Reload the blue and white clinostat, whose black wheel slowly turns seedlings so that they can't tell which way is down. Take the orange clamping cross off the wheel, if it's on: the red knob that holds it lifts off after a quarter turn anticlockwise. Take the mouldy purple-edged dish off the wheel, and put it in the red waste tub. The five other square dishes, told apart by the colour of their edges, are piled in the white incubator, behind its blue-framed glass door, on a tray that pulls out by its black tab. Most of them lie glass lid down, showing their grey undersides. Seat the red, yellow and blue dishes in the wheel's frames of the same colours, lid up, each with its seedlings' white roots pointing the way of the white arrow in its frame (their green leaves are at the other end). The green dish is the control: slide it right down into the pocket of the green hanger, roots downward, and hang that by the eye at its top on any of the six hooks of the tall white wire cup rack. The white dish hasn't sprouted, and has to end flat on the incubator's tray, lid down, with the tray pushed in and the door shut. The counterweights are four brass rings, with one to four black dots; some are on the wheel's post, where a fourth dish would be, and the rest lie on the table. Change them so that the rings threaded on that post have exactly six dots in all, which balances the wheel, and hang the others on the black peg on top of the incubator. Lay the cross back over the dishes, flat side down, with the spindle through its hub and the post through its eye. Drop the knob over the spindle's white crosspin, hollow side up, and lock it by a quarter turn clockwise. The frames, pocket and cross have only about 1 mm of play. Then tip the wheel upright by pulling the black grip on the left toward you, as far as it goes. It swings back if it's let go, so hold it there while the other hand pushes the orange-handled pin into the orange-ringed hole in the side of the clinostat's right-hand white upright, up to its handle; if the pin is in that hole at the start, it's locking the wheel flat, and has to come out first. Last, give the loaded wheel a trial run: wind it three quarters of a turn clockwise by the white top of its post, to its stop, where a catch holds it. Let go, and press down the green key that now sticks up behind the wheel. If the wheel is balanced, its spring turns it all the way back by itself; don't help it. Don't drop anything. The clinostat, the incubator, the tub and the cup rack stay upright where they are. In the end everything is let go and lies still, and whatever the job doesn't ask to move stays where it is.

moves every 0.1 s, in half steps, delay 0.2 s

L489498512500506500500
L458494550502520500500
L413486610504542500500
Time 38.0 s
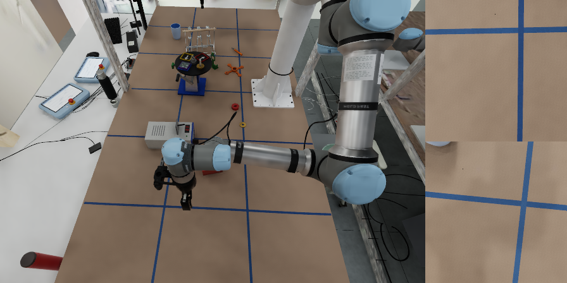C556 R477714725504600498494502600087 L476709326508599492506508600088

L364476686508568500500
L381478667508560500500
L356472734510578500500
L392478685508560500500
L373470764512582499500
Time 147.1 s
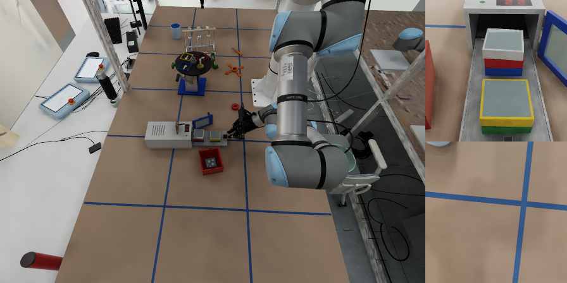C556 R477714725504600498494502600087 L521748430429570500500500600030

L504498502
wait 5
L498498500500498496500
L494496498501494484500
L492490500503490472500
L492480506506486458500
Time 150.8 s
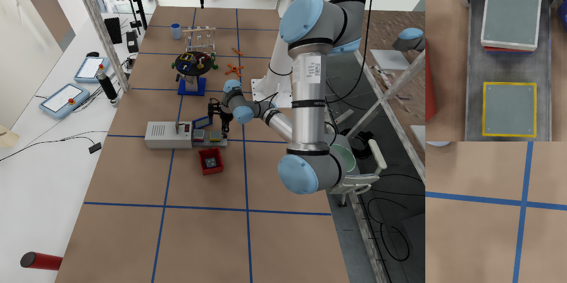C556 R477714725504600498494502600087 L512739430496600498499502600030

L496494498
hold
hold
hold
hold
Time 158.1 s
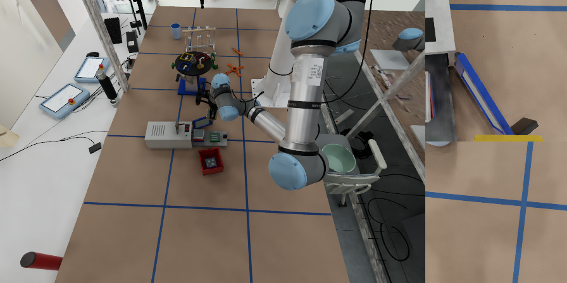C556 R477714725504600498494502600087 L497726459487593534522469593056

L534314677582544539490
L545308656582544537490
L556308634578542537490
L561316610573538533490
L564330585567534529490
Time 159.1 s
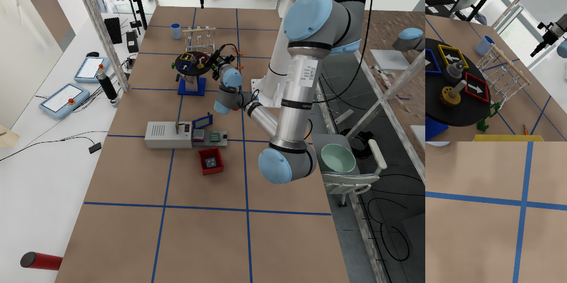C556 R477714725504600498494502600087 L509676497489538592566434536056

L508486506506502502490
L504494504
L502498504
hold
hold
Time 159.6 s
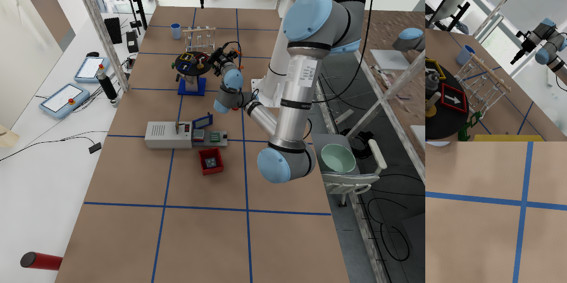C556 R477714725504600498494502600087 L511672498490533594569434531056

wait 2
L502490510504502504490
L505462532518508509490
L515420563537516518490
L526378591559526528490
L539340606575532533490
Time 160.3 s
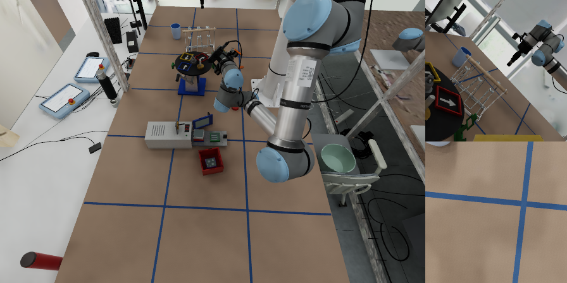C556 R477714725504600498494502600087 L511669501491529595571434526056

L551318606588536536490
L558314592590536536490
L557330570583532532490
L548368546567524525490
L533412525545516516490
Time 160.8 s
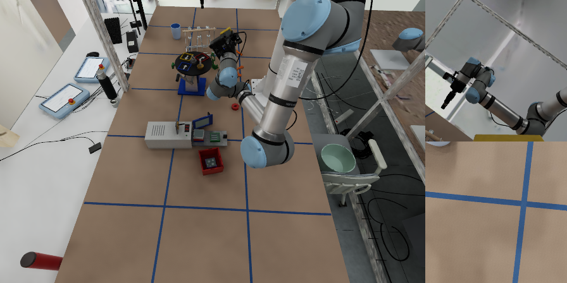C556 R477714725504600498494502600087 L518644516507487599583445487056

L519450513526508509490
L508476506514504505490
L502490502506502504490
hold
hold
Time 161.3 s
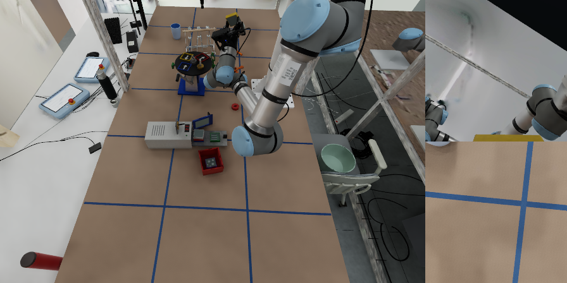C556 R477714725504600498494502600087 L522633519515469594585455472056

hold
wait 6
R493498488500496502500
R474488453498482508500
R445474394497462518500
R418456321495436532500
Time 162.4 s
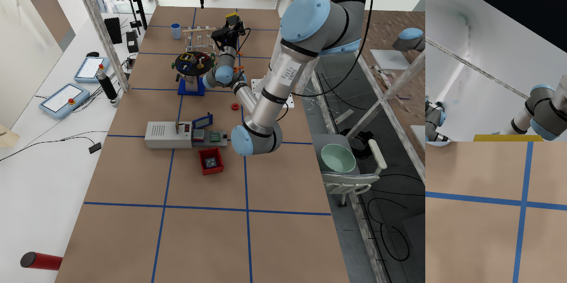C556 R477714724504600498493502600087 L522633519516469594585456471056

R403434240490412544500
R420442275492424538500
R430422217488410547500
R457440284489432534500
R472414215484414545500
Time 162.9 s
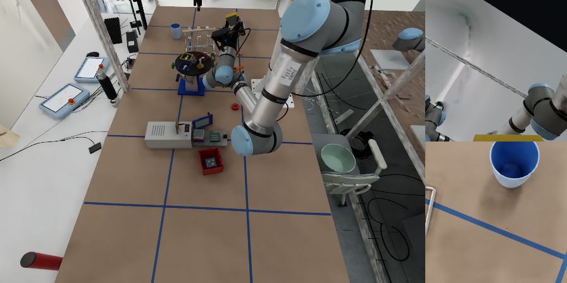C556 R465707695488599493459501591087 L522633519515469594585456472056

R487432278487434533500
R510402205480412545500
R516422271483432535500
R552388204474412545500
R548410272479432535500
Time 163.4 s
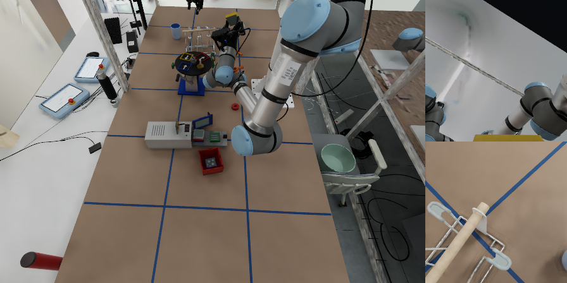C556 R462695657473594477426496567087 L522633519515469594585456472056

R590376216470414545500
R577402285477434535500
R621370245468420543500
R600398308475440533500
R641370282466428539500
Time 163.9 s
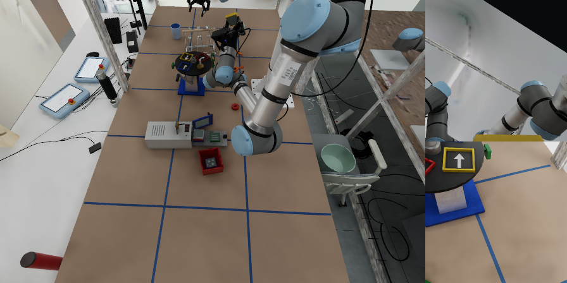C556 R471680619469583454408485535087 L522633519515469594585456471056

R611398339473446529500
R645376328467438535500
R661368335463436536500
R633392372471448529500
R629396388471452527500
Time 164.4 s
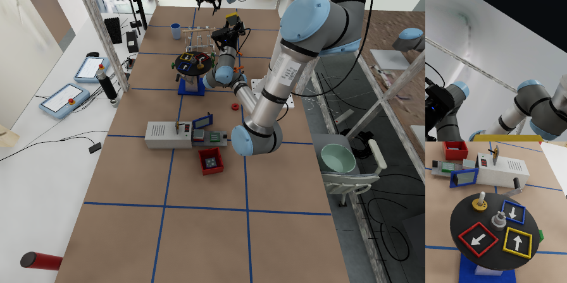C556 R490662591474569432405471507087 L522633519515469594585456471056

R603420420477464521500
R572442447485476515500
R547464468490484508500
R525480483494492504500
R514490489
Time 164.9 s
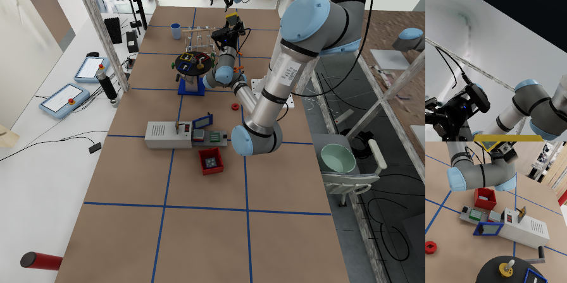C556 R506649577481557420409460492087 L522633519515469594585456471056

R508494494
R504496496
R502498498
hold
hold
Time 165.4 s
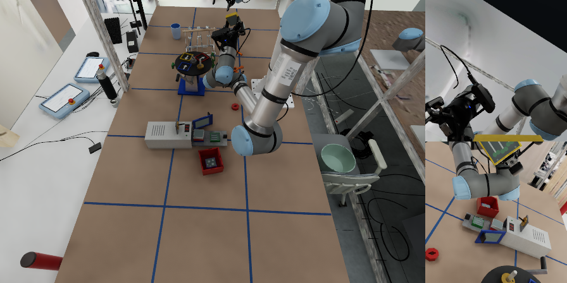C556 R508648576482556419409459491087 L522633519515469594585456471056

hold
R500498490500496504500
R500490458497488516500
R504478414493478534500
R510464367488468551500
R521448331481462565500
R532434308477458573500
R540424308475460575500
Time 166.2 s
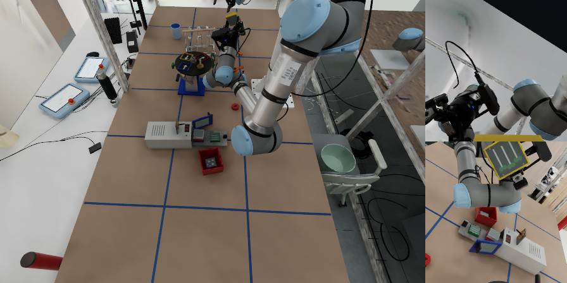C556 R509645564483550415418445484087 L522633519516469594585456471056

R543424326475466567500
R536438364480476553500
R526458411485486535500
R516476447491492520500
R507488474496496510500
